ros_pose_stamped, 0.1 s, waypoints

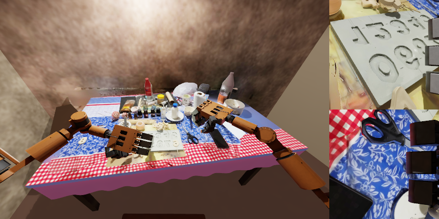R 594 -238 136, -13 -3 -99, -97 20 12, 42, tips -133 -54 130, -144 -102 127, -120 -130 127, -97 -155 115. L 496 171 50, 50 5 -86, 48 -85 23, 73, tips -132 54 133, -165 135 128, -141 164 126, -115 189 115. Base. Camera 82 -1 637, 82 0 -57, 0 -100 1
right_pose: {position: {x: 0.5935, y: -0.2376, z: 0.1363}, orientation: {x: 0.631, y: -0.773, z: -0.031, w: 0.059}}
right_gripper: {position: 0.0425}
right_thumb: {thumb_x: -0.1332, thumb_y: -0.0541, thumb_z: 0.1301}
right_index: {index_x: -0.1439, index_y: -0.1024, index_z: 0.1270}
right_middle: {middle_x: -0.1198, middle_y: -0.1296, middle_z: 0.1266}
right_ring: {ring_x: -0.0967, ring_y: -0.1548, ring_z: 0.1146}
left_pose: {position: {x: 0.4959, y: 0.1711, z: 0.0505}, orientation: {x: 0.926, y: 0.272, z: 0.258, w: 0.049}}
left_gripper: {position: 0.0729}
left_thumb: {thumb_x: -0.1319, thumb_y: 0.0543, thumb_z: 0.1333}
left_index: {index_x: -0.1649, index_y: 0.1350, index_z: 0.1277}
left_middle: {middle_x: -0.1414, middle_y: 0.1641, middle_z: 0.1265}
left_ring: {ring_x: -0.1154, ring_y: 0.1888, ring_z: 0.1150}
base: {forward: 0.0000, left: 0.0000, turn_left: 0.000}

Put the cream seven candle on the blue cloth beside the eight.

right_pose: {position: {x: 0.5938, y: -0.2380, z: 0.1361}, orientation: {x: 0.629, y: -0.775, z: -0.034, w: 0.059}}
right_gripper: {position: 0.0419}
right_thumb: {thumb_x: -0.1335, thumb_y: -0.0544, thumb_z: 0.1297}
right_index: {index_x: -0.1446, index_y: -0.1026, index_z: 0.1256}
right_middle: {middle_x: -0.1192, middle_y: -0.1294, middle_z: 0.1278}
right_ring: {ring_x: -0.0959, ring_y: -0.1541, ring_z: 0.1144}
left_pose: {position: {x: 0.4976, y: 0.1716, z: 0.0482}, orientation: {x: 0.928, y: 0.265, z: 0.257, w: 0.056}}
left_gripper: {position: 0.0721}
left_thumb: {thumb_x: -0.1321, thumb_y: 0.0549, thumb_z: 0.1328}
left_index: {index_x: -0.1643, index_y: 0.1344, index_z: 0.1277}
left_middle: {middle_x: -0.1415, middle_y: 0.1642, middle_z: 0.1264}
left_ring: {ring_x: -0.1149, ring_y: 0.1882, ring_z: 0.1151}
